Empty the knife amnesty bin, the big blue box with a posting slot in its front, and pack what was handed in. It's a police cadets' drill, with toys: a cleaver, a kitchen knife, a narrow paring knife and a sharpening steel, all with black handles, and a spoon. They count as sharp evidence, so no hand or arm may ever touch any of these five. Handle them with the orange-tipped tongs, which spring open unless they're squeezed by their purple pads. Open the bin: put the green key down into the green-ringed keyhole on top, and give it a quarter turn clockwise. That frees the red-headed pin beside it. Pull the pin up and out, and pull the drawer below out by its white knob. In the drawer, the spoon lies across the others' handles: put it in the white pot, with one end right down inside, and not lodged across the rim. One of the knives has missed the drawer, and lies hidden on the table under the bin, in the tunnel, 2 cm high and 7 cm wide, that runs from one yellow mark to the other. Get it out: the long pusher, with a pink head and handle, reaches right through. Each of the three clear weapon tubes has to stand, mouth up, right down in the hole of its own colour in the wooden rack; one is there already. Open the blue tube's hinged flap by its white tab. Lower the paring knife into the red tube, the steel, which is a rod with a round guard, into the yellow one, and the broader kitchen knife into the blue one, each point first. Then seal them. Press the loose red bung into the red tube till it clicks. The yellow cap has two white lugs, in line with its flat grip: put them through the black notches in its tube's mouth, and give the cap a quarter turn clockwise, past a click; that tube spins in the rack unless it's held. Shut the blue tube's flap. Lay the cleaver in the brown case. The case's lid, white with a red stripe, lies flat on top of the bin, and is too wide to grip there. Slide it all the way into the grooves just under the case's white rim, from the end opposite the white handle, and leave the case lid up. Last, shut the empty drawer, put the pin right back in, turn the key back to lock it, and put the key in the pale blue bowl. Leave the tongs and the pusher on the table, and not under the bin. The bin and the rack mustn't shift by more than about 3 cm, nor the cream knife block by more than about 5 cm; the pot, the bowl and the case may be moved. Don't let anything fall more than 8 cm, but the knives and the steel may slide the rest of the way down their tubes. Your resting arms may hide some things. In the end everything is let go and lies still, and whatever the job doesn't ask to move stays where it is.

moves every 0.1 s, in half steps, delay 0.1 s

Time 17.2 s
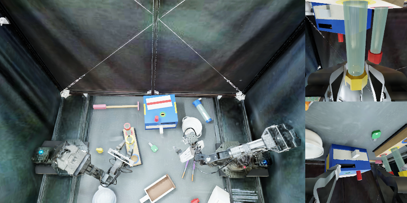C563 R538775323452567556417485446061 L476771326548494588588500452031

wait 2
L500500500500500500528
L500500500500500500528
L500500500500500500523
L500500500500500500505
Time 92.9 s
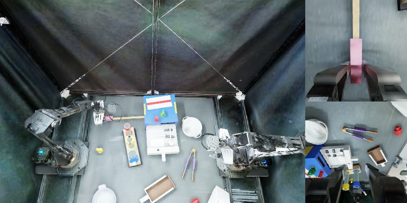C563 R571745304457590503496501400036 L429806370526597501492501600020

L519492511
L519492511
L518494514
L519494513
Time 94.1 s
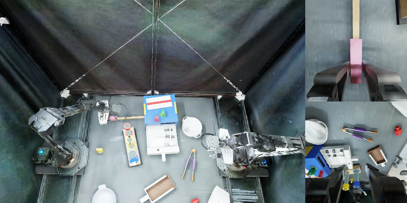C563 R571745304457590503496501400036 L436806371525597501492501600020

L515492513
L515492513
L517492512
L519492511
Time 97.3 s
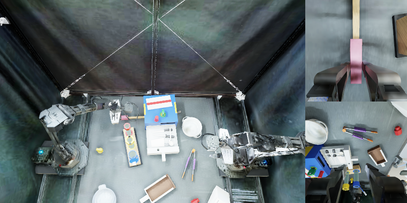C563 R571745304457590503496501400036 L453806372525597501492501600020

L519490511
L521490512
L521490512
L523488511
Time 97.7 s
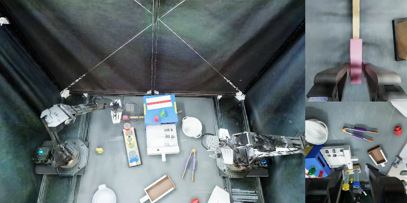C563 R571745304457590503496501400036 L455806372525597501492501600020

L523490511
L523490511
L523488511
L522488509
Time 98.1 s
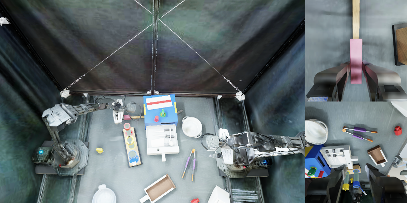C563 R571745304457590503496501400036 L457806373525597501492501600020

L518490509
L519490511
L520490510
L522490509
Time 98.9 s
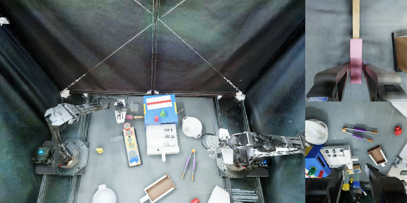C563 R571745304457590503496501400036 L460806373525597501492501600020

hold
L504496503
L506492504502502504490
L508490503
L510486506502502504490
L513486509
L520486508
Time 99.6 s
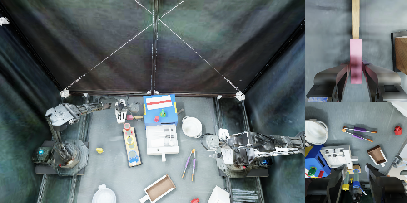C563 R571745304457590503496501400036 L460806372522598500491502600020

L520488510
L523486511
L523486511504502500490
L520486510
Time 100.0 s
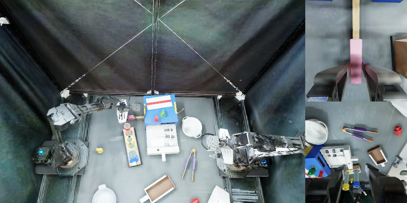C563 R571745304457590503496501400036 L462806372521598500492502600020

L520486510
L520486510
L521486512
L523486511
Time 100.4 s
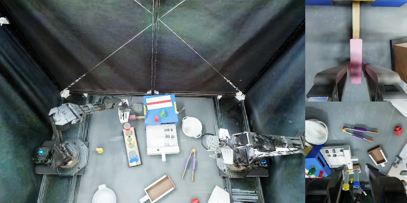C563 R571745304457590503496501400036 L464806372520598500492501600020

L524486513
L523486511
L523484511
L523484511
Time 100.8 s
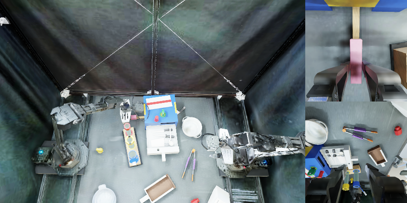C563 R571745304457590503496501400036 L466806373520598500492502600020

L524484513
L524484513
L524484513
L523484511
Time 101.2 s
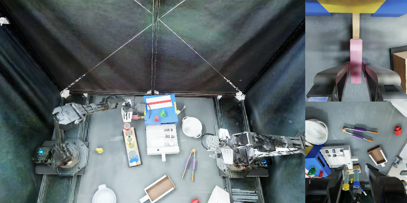C563 R571745304457590503496501400036 L469806373520598500492502600020

L525484510
L525484510
L524484513
L524484513
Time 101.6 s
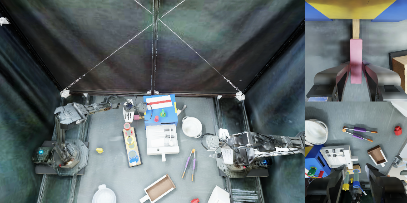C563 R571745304457590503496501400036 L471806373520598500492502600020

L524482513505502496490
L520484510
L517482512
L514482511
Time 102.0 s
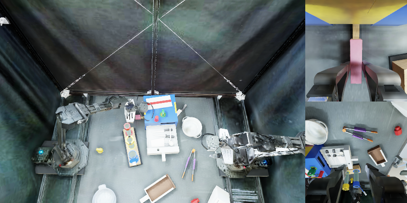C563 R571745304457590503496501400036 L473806373520598500493502600020

L512482512
L512482512
L512482512
L509486509
L508488507
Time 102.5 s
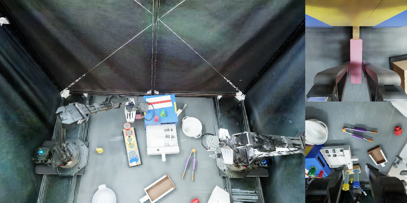C563 R571745304457590503496501400036 L473806374520598501493501600020

L507488506
L504492503
L503494501
L503494501
L503494501
L503494501
L503494501
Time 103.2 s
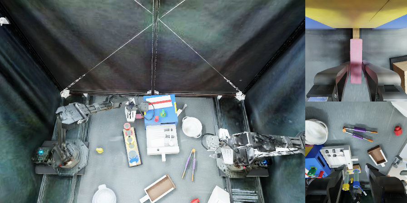C563 R571745304457590503496501400036 L474805374521598501493500600020

L501496502
hold
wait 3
L474502497
L449502495
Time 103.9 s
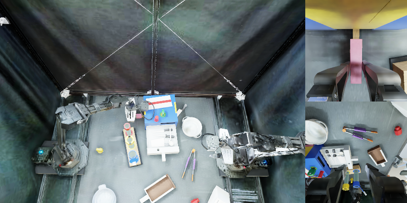C563 R571745304457590503496501400036 L474804374521598501493500600020

L422502495
L405506496
L405508496498498505490
L403510495496496506490
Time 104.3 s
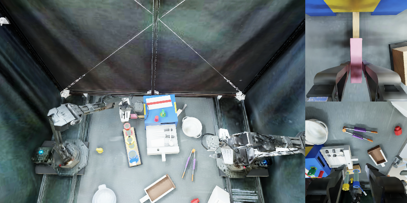C563 R571745304457590503496501400036 L467803374523597503494499600020

L397512493496496506490
L400514494495496504490
L403516491495496504490
L403518486494498505490
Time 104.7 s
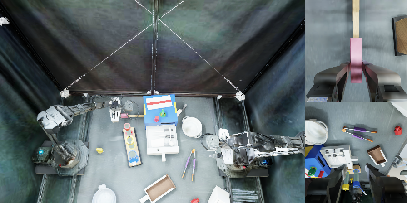C563 R571745304457590503496501400036 L451802374523597504494498600020

L409518486494498505490
L406520485494496505490
L403520482494496505490
L407520482494496505490
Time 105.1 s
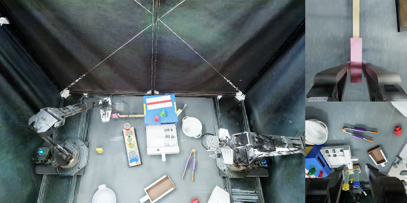C563 R571745304457590503496501400036 L437802374523597504494498600020

L416520482493496503490
L429520481493498503490
L440520480491498504490
L449520480491498504490
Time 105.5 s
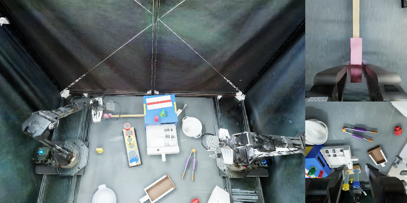C563 R571745304457590503496501400036 L426801374523597505494497600020

L457522479491498504490
L463524478490498502490
L466526476490498502490
L470524479490496502490
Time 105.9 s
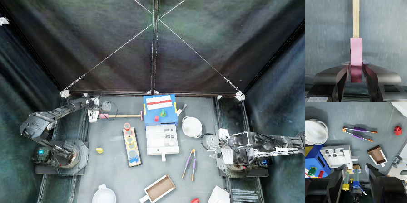C563 R571745304457590503496501400036 L421802373523597505494497600020

L473526480492498502490
L475526481492498502490
L474528479491498500490
L476528478491498500490
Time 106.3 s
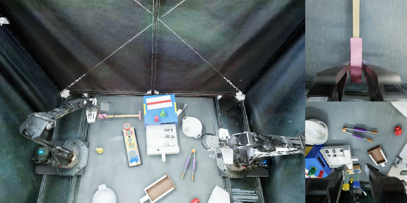C563 R571745304457590503496501400036 L419803373524597505494496600020

L479526479490496502490
L483524477490496502490
L486524476490498502490
L485522478490498502490
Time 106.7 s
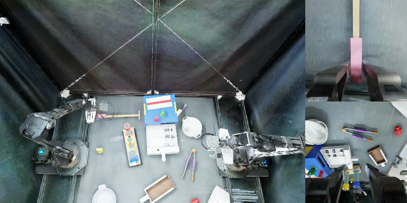C563 R571745304457590503496501400036 L418803373525597506493496600020

L485522478490498502490
L485522478488498503490
L489520481491498504490
L494514487495500503490
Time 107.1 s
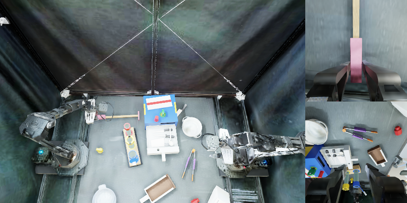C563 R571745304457590503496501400036 L417804372525597504492498600020

L495508489
L497504495
L498502496
hold
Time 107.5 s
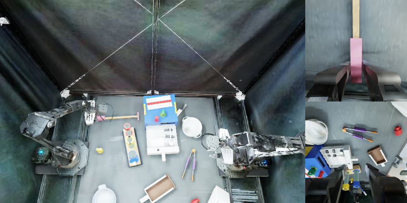C563 R571745304457590503496501400036 L416806371524597502492500600020

hold
L500500500498500501526
L500500500500500500526
L501500502500500500521
L502498504
hold
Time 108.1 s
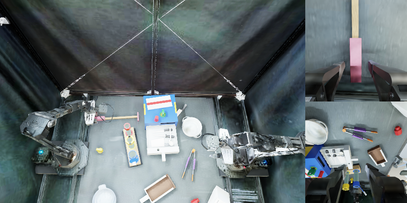C563 R571745304457590503496501400036 L416806370524597501493501600045

hold
hold
R498510501498492501525 L503472501
R495522503497484504525 L503446501
R493542503494478507514 L508420485
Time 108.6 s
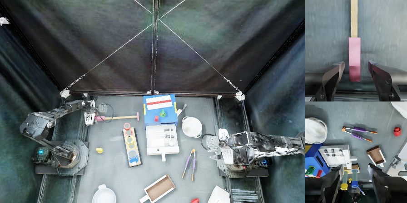C563 R571746304457590501500501400053 L415804369524597500492502600045

R493550503491472509500 L516410468505502496500
R492554502488470512500 L526404434505506491500
R489556501487470510500 L535402406504506489500
R488558499485470511500 L536404385501506488500
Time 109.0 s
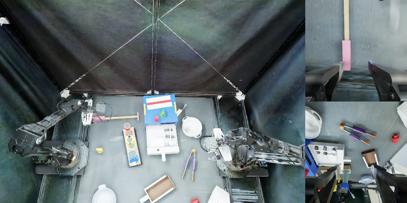C563 R570754305453588489520499402060 L418789362527596502492500600045

R489558496485468511500 L537408378499508489500
R490560498485468511500 L536408379499508489500
R489562496485466511500 L536410379500510491500
R489566496484464512500 L535408382500510491500
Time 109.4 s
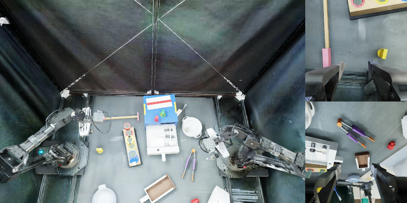C563 R568764305451583474542496410060 L424772341533594502493500600045

R489566496484462512500 L536402385501510488500
R488568497482460513500 L535404392503510488500
R489572496482458513500 L534408400504510489500
R489574496482456513500 L531420417505510491500
